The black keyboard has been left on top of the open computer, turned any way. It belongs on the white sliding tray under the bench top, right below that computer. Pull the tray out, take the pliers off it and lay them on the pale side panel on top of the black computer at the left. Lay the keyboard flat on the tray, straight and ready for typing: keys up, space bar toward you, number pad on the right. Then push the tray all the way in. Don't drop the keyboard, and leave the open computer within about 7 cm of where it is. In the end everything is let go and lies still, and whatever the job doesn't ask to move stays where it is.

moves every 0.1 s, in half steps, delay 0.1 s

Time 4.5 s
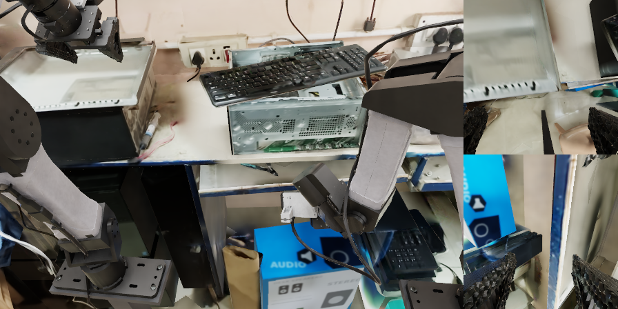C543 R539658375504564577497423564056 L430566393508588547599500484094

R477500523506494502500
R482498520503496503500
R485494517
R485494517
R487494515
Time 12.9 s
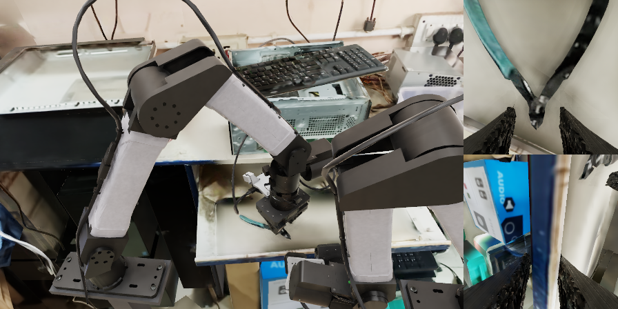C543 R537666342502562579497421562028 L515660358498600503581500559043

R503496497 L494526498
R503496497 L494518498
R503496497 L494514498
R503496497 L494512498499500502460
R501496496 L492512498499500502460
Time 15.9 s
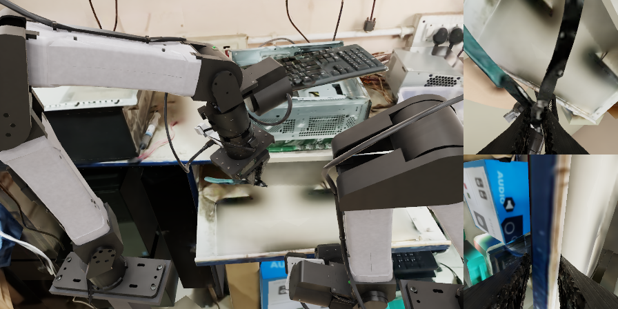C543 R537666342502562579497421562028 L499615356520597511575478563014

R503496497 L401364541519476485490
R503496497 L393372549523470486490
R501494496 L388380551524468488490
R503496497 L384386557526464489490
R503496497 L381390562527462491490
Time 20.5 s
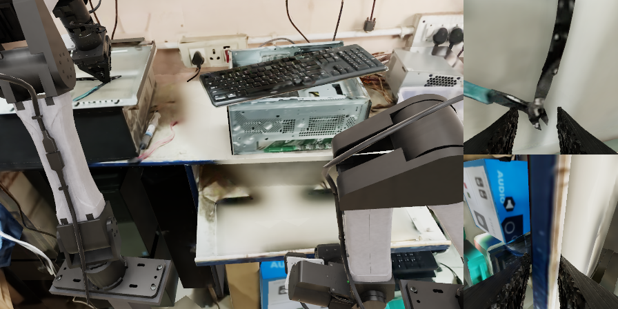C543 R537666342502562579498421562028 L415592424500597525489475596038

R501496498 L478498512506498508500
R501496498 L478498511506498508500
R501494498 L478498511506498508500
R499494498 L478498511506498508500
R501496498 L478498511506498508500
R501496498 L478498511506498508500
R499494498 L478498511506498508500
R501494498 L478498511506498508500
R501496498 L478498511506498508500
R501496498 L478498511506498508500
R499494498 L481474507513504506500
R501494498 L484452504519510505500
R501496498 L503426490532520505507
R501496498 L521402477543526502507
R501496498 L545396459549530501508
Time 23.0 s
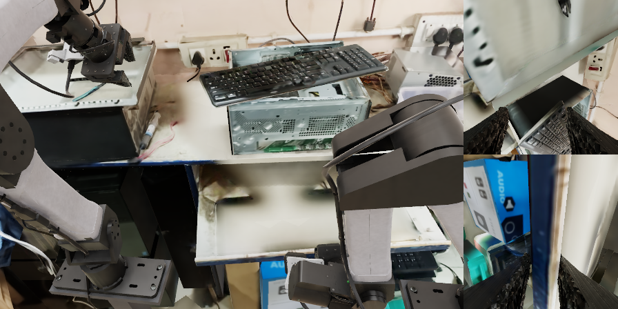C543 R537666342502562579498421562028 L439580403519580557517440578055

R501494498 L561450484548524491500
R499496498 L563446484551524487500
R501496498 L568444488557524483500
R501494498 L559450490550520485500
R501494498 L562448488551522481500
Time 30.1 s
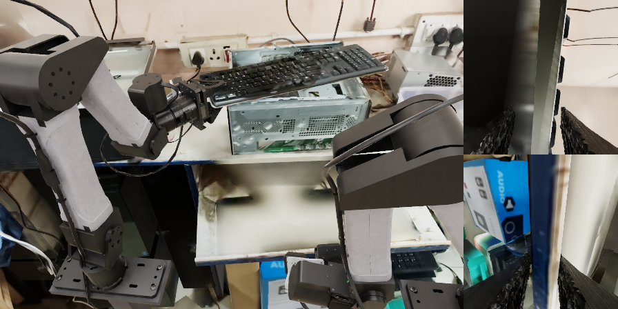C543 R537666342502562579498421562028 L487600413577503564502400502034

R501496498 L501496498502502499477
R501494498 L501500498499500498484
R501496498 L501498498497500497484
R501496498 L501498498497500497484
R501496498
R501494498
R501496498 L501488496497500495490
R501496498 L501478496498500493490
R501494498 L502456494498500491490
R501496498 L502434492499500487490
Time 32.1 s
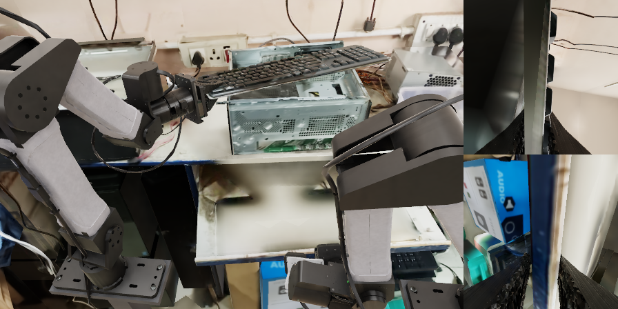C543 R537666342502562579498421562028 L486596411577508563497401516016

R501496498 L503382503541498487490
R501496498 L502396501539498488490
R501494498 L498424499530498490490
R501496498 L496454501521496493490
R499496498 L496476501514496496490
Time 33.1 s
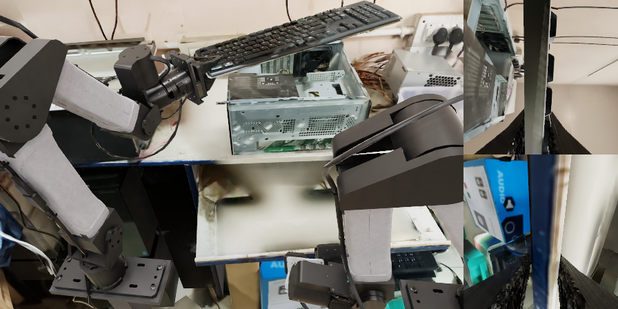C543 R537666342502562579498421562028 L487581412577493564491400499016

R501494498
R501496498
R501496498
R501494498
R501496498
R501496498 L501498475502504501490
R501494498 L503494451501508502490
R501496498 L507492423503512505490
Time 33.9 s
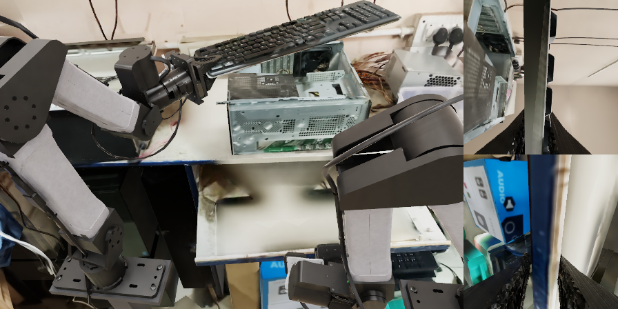C543 R537666342502562579498421562028 L487581411577493564491400499016

R501496498 L510490405500516508490
R501496498 L512500412497516510490
R501496498 L512516414492516512490
R501496498 L514532415487516515490
R499496498 L514546421482516518490
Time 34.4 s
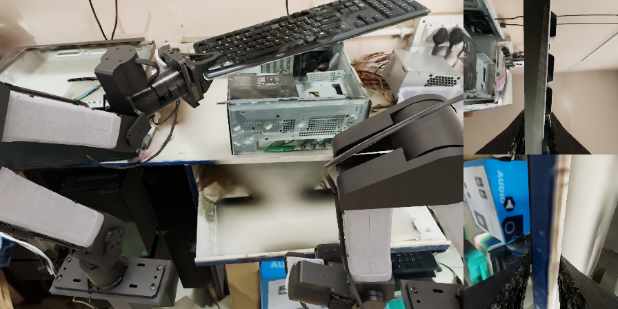C543 R537666342502562579498421562028 L488572394581487557491401490016

R501494498 L517548419480516519490
R501496498 L516548421481514522490
R501496498 L514550427481512522490
R499494498 L518554428480510528490
R501496498 L521560431480508534490
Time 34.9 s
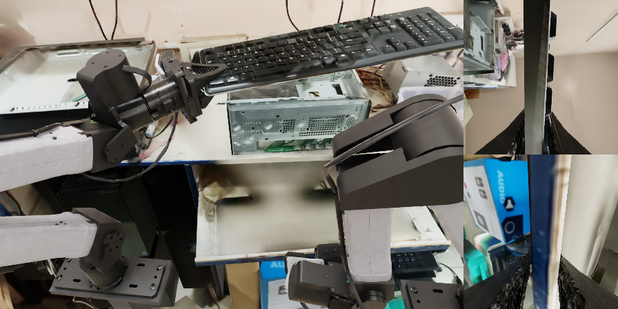C543 R537666342502562579498421562028 L492569376588491547495401490016

R501496498 L518562451480504534490
R501494498 L521558462482502541490
R501496498 L522544473487500540490
R501496498 L515524483493496533490
R501496498 L518512486496498530490
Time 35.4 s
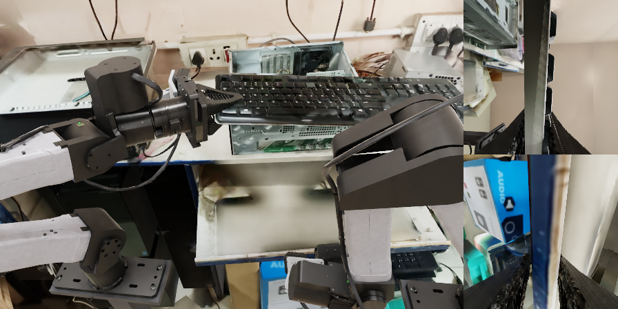C543 R537666342502562579498421562028 L498577364591512540514401497016

R499496498 L519508491498498529490
R501496498 L521506493499500527490
R501496498 L515506498498500520490
R501496498 L513508499499500518490
R499494498 L513506497499500518490
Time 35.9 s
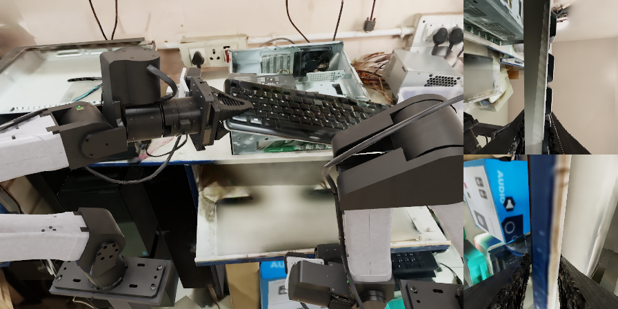C543 R537666342502562579498421562028 L501579361588525540528404498016

R501494498 L518502495499502518490
R501496498 L521498493498504516490
R501496498 L519498493498504514490
R501494498 L516498494499504512490
R501496498 L511496497499504510490
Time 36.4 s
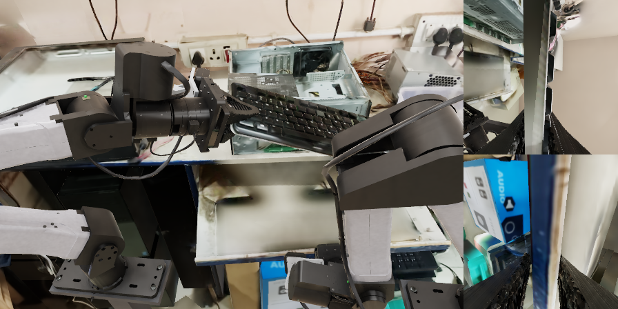C543 R537666342502562579498421562028 L503581359586533539537407498016

R501496498 L508494500498502506490
R501494498 L506492502
R501496498 L508490500
R499494498 L509490498
R501494498 L507490498
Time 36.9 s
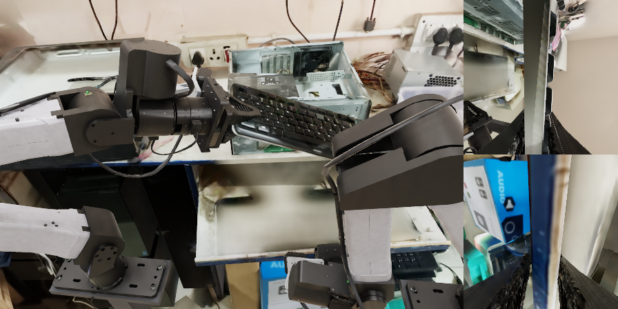C543 R537666342502562579498421562028 L504582359584536540540408498016

R501496498 L505494497
R501496498 L503498497
R501494498
R501494498 L501504498
R501496498
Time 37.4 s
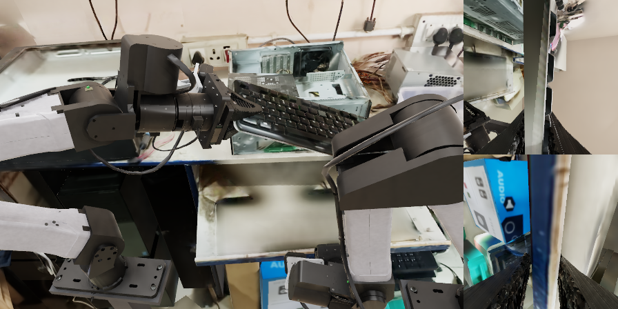C543 R537666342502562579498421562028 L504580360584536540540408498016

R501496498
R501494498
R501496498
R501496498 L502524499500502500490
R499494498 L502546501501502502490
R501494498 L504576501
R501496498 L503602503500502506490
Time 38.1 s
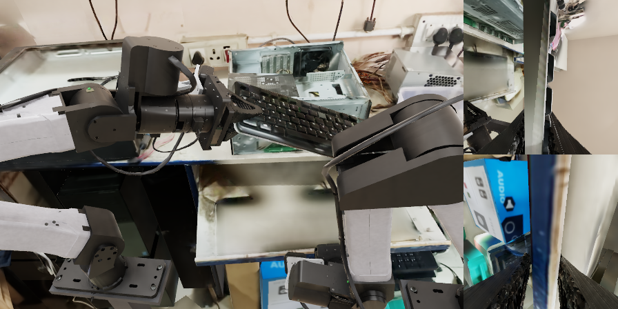C543 R537666342502562579498421562028 L505582359584536539541409498016

R501496498 L503604503500502506490
R501496498 L502600507
R501496498 L503588513504502499490
R501496498 L504552514506500493490
R499494498 L503542518507500491490
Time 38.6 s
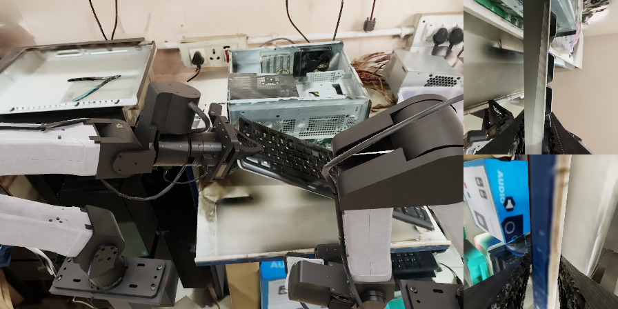C543 R537666342502562579498421562028 L504603360581545537549413500016

R501494498 L500540521507498490490
R499496498 L500548523507498490490
R501496498 L495556519506498493490
R501496498 L493552510504500495490
R501494498 L495544505504502493490
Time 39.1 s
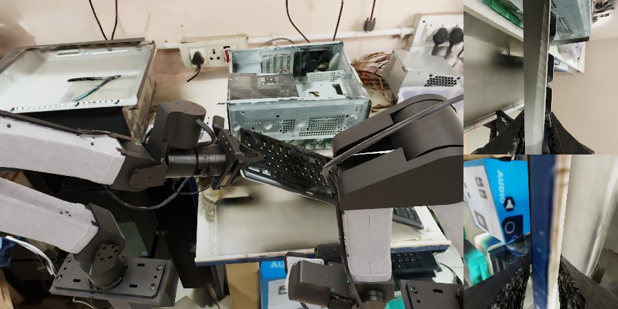C543 R537666342502562579498421562028 L505613364581544540548412500016

R501496498 L490542497499504496514
R501496498 L484548491494506500505
R501496498 L474566482488516505517
R501494498 L459614470476522520510
R501496498 L454632464473520530514
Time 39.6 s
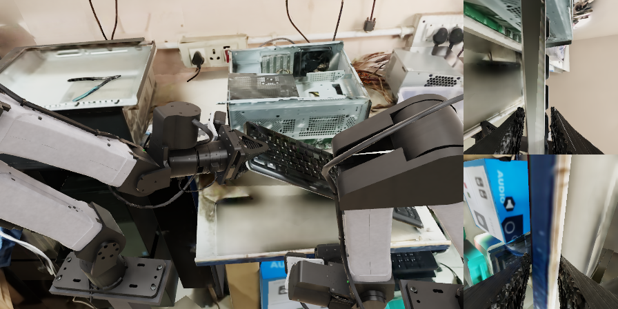C543 R537666342502562579498421562028 L507610368587531539536407494030

R501496498 L451650445467532534507
R501496498 L459628441470528531500
R501496498 L453642433466538532500
R501496498 L454624433469530529506
R501494498 L450642428465536528506
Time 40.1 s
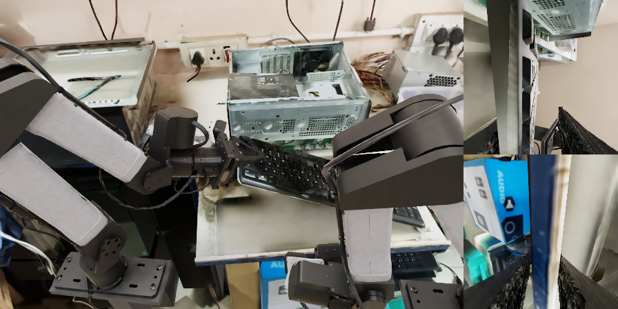C543 R537666342502562579498421562028 L504620369589537528540409495041

R501496498 L456618429468530524500
R501496498 L451634424464536525500
R501496498 L457610423469530522500
R501494498 L453622422467532522500
R501494498 L453622422465534519500
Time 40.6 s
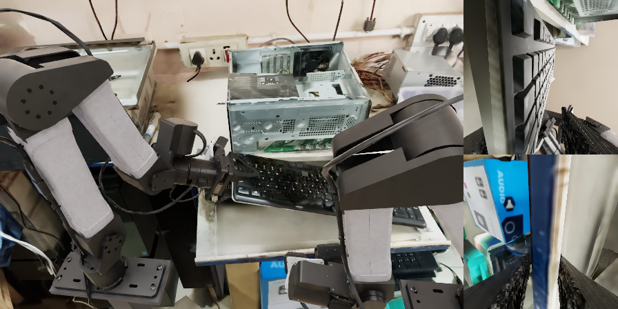C543 R537666342502562579498421562028 L501632368589543513544410495046

R501496498 L450628426466534517500
R501496498 L448622425467532515500
R501496498 L447598423471526513500
R501494498 L447582423472520511500
R499496498 L433566421472516511500
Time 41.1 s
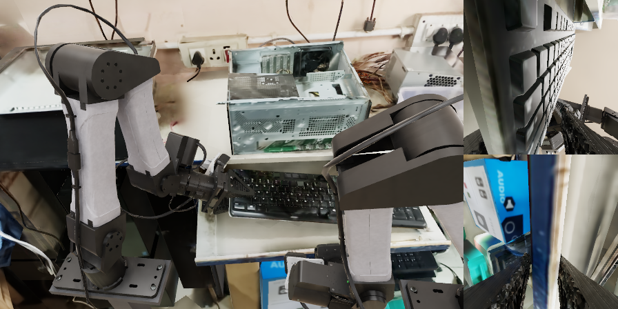C543 R537666342502562579497421562028 L498647368589546501546411493046

R501496498 L419562419469512514500
R501494498 L409554416465510515500
R501494498 L406554405458512517500
R501496498 L412544392452512516500
R501496498 L415530395448508514500
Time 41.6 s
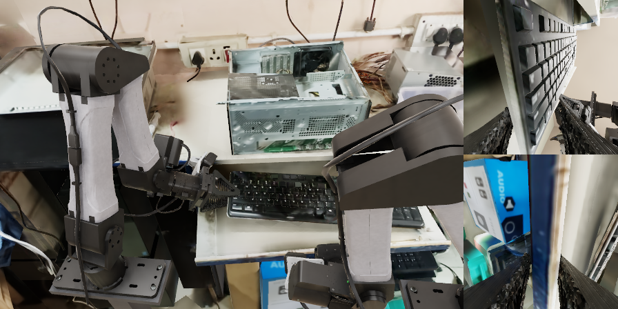C543 R537666342502562579497421562028 L489650372589545503545412482046

R501496498 L432498396444504515500
R501494498 L449472388442506515500
R501494498 L464452378442508513500
R501496498 L466454362434508513500
R501496498 L468490354426506512500
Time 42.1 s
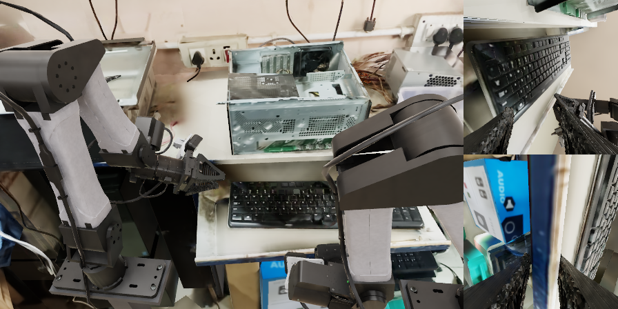C543 R537666342502562579497421562028 L482637377589545507546415473046

R499496498 L472520357421504513500
R501496498 L475542362422504511500
R501496498 L474516370426502510500
R501494498 L475480376431502510500
R501494498 L477482383435502509500
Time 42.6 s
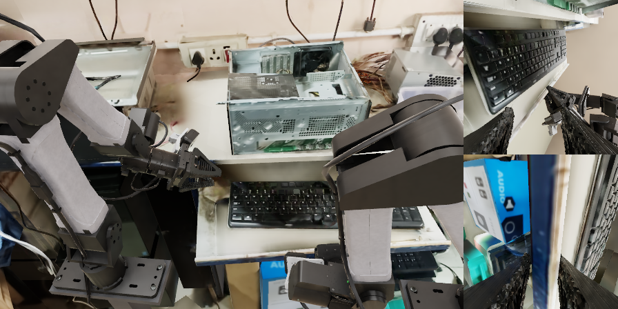C543 R537666342502562579497421562028 L480631373588548504547415478046

R499496498 L479508384435504509500
R501496498 L479544382429502509500
R501494498 L479550382431502510500
R501494498 L480548388433502508500
R501496498 L480548388433502508500
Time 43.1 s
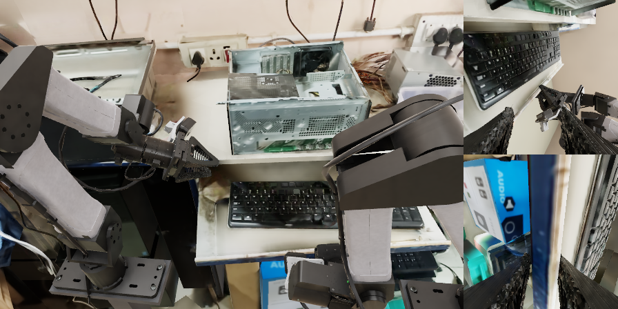C543 R537666342502562579497421562028 L480624373588548504547415477046

R501496498 L482546393438502507500
R501496498 L485542400440502506500
R501494498 L488530416448502506500
R501494498 L491518435457502506500
R501496498 L492510448463500504500
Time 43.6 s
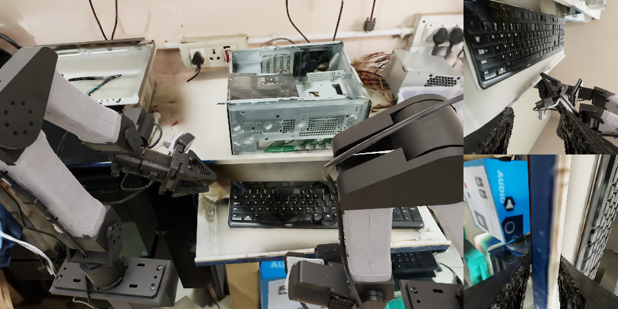C543 R537666342502562579497421562028 L478629365587549497548413488046

R501496498 L494508455467500505500
R501496498 L494508461472500504500
R501496498 L495506467476500504500
R501496498 L496506472481500503500
R501494498 L498504479487500503500
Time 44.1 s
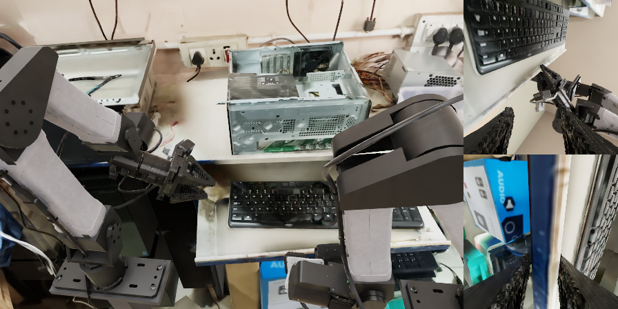C543 R537666342502562579497421562028 L478630361587549492549413496046

R499496498 L497502487491500502500
R501496498 L500500494
R501494498
R501494498
R501496498
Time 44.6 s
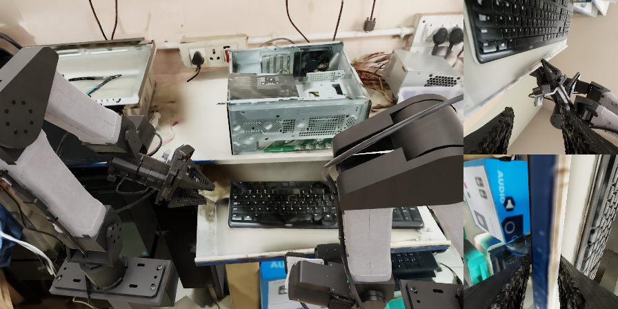C543 R537666342502562579497421562028 L477630359586550490550413501046

R501496498
R501496498 L512498503
R501496498 L522498502501498502500
R501496498 L540500505505498505500
R501494498 L556498509509496507500
R499494498 L571498522514490510489
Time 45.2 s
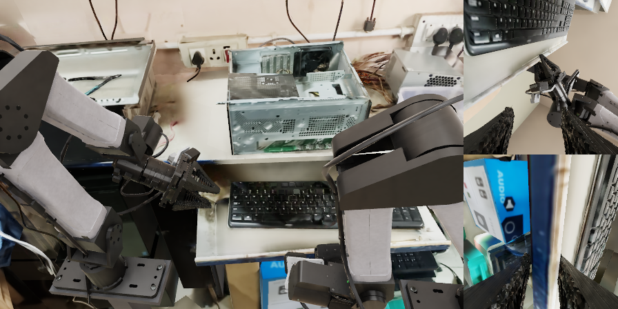C543 R537666342502562579497421562028 L481630356586550485551414504046

R501496498 L580500533515484513489
R501496498 L559498542516482509493
R501496498 L563494551518478509489
R501494498 L571496549518478509489
R501494498 L589496544520482510494
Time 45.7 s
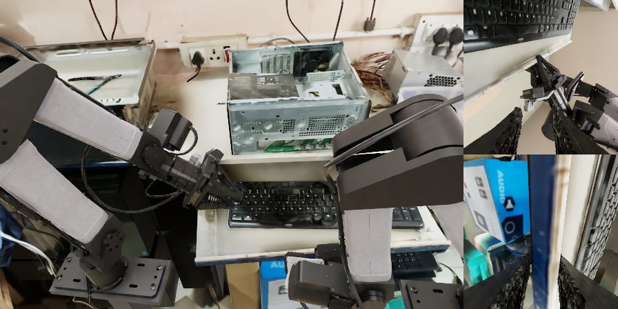C543 R537666342502562579497421562028 L494631353582555485556418503029

R501496498 L600492549520480510489
R499496498 L605484563523476507489
R501494498 L609480562526474503494
R501496498 L581480560523476500500
R501496498 L580484554521476500493
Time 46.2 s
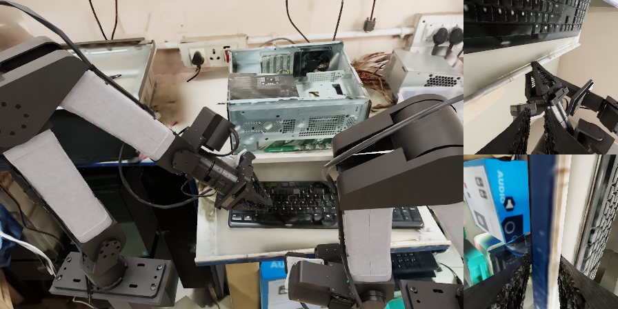C543 R537666342502562579497421562028 L510634352576564486565424502016

R501494498 L587486552521478500493
R501496498 L605488546520480502500
R501496498 L586482543521482498500
R499496498 L585484545522480496500
R501494498 L589492540519480499500
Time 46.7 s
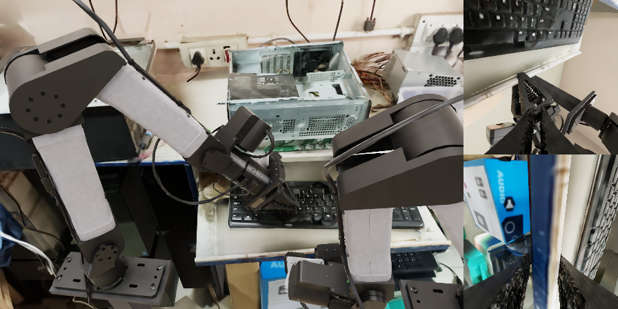C543 R537666342502562579497421562028 L523635353572569490569428503008

R501494498 L606498536519482499500
R501496498 L586490535518484497500
R499496498 L580494535518482497492
R501496498 L581504531516482500492
R501496498 L599512526516482502500
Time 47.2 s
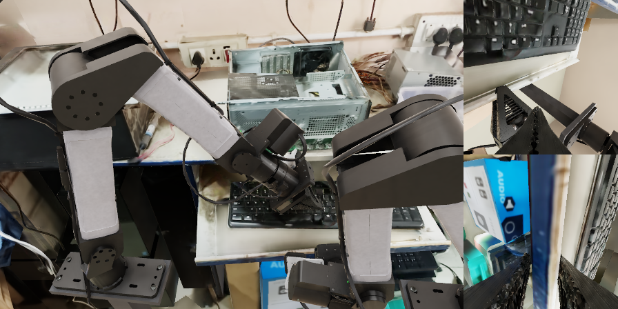C543 R537666342502562579497421562028 L536638353570571494572430503000

R501494498 L577506522514484502500
R501496498 L571510522512484501500
R501496498 L573516523512482503500
R501494498 L590524519511482505500
R501494498 L570516516512486503500
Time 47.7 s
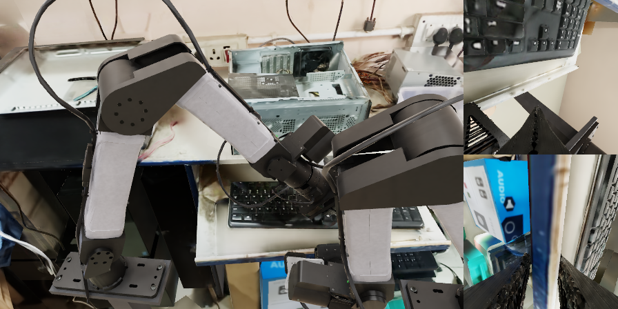C543 R537666342502562579497421562028 L551642351567574496574433504000

R501496498 L568516517512486503500
R501496498 L569520520513484504500
R501496498 L589528517513484504500
R501496498 L565522512512486503500
R499494498 L563524512511486505500
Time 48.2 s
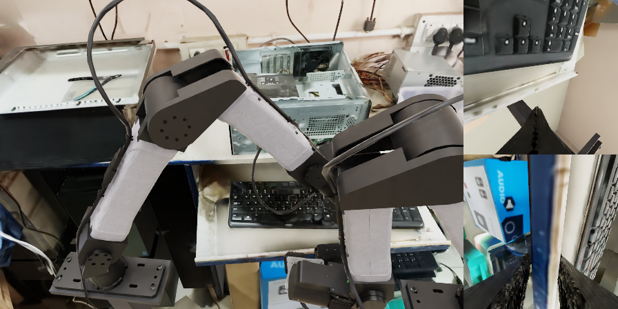C543 R537666342502562579497421562028 L564647349564577497577436504000

R499496498 L568526515511484505500
R501496498 L578526518513484504500
R501496498 L567540515513486504500
R501496498 L550552516511486505500
R501496498 L532558526511486505500
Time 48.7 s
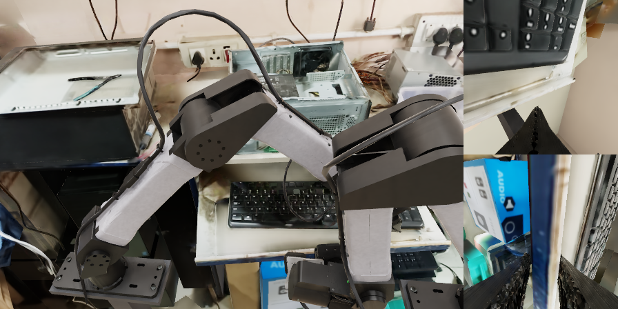C543 R537666342502562579497421562028 L577653347562579498579439506000

R501496498 L520560533512486503500
R501496498 L511542541513488499500
R501494498 L514522552514488496500
R499496498 L519506557512490493500
R501496498 L520502562513492491500
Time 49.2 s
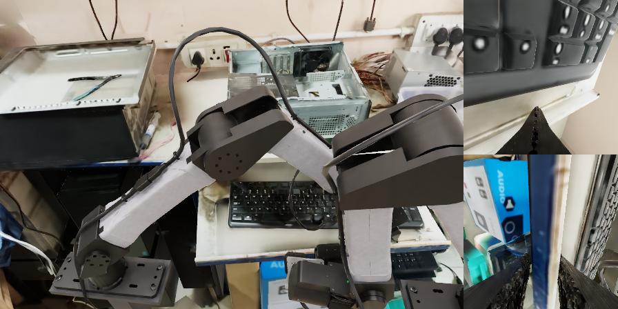C543 R537666342502562579497421562028 L577662348557582498582443507000

R501496498 L518498568513492491500
R501494498 L516498569512494493500
R501494498 L518496563512496493500
R501496498 L515498571514494494500
R501496498 L516498569517492492500
